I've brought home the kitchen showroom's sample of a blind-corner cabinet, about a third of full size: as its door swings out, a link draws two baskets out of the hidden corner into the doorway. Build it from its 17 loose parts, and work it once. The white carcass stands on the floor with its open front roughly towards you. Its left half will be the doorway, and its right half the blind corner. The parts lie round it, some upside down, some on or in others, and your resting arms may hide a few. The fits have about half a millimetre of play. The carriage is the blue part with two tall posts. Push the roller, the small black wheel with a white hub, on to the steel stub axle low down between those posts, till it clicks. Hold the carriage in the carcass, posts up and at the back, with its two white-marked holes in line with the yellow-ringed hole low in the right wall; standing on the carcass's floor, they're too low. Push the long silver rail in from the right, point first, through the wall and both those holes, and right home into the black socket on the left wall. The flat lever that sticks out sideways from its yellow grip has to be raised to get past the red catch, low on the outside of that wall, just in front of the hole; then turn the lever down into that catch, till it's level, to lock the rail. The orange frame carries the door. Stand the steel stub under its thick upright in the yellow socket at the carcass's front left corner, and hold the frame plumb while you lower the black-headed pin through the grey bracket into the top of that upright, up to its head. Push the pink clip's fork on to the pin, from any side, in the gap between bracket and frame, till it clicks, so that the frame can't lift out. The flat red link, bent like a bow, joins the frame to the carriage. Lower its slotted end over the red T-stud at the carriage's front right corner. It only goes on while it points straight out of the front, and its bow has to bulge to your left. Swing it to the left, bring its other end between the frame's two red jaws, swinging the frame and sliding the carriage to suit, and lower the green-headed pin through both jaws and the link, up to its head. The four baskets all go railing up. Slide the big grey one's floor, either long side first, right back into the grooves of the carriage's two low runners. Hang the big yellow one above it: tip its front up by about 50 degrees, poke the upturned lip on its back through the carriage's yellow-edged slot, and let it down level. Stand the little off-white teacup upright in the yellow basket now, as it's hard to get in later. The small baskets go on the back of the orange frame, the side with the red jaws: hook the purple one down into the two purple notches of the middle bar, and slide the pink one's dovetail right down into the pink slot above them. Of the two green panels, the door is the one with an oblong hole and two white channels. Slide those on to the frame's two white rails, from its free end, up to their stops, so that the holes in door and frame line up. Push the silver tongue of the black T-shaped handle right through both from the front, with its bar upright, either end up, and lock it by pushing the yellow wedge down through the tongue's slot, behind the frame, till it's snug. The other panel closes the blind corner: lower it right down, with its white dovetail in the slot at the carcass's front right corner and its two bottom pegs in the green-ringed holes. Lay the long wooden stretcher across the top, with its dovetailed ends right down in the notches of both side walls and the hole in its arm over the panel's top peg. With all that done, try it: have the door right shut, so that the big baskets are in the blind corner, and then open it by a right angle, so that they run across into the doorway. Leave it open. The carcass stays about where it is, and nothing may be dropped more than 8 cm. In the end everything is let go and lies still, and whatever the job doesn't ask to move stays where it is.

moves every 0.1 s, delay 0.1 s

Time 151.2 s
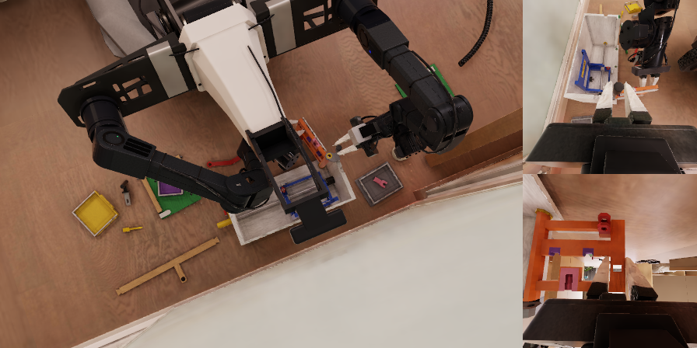C581 R530848338559570540445499583024 L551809312423555467461500592016

L493505497498501504490
L494503498499501503490
L496502499
L498500500
L498499500
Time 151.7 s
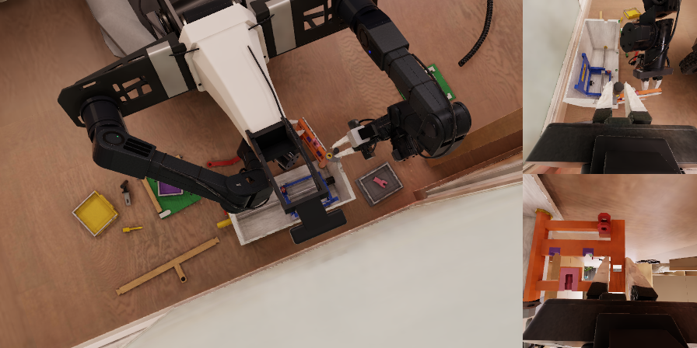C581 R530848338559570540445499583024 L549810311421551467462501592016

L498499500
L498499501
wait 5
L498502500
L497504500502500500490
L497505501503501499490
L497505501503501499490
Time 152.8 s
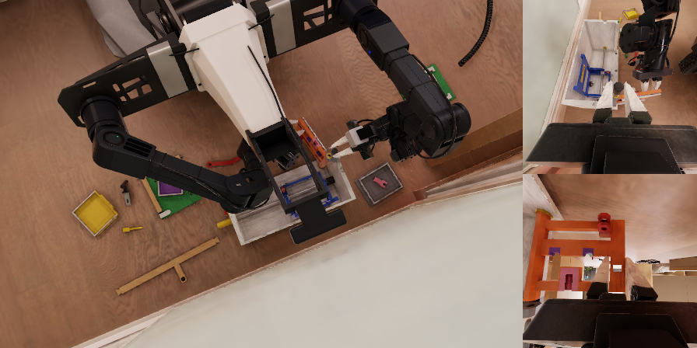C581 R530848338559570540445499583024 L548811311420551468462500593016

L497504500
L497504500501501500490
L498504500
L499502499
hold
